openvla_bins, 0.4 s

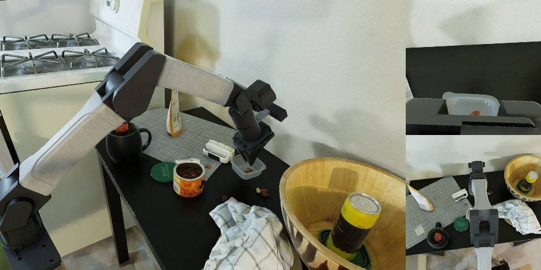R 136 77 769, 41 60 69, 51 48 -72, 20. Camera 503, 6 -85 -52

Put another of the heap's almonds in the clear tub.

135 113 100 135 172 128 70
